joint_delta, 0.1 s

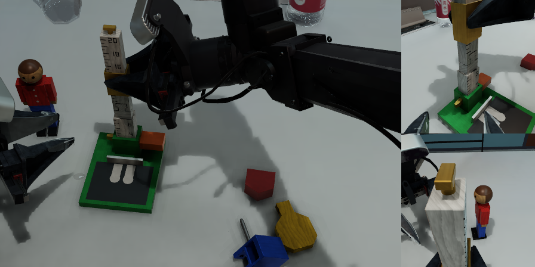R joints 30 131 99 3 -55 -25, 439 106 147, 3 96 -28, 100 -3 -2, 19. L joints 3 106 33 55 54 17, 390 183 94, 59 -78 -21, -79 -61 1, 43. Camera -31 -29 623, 63 5 -77, 7 -100 0

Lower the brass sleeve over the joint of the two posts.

R499507489517498499481 L500500500500500500501
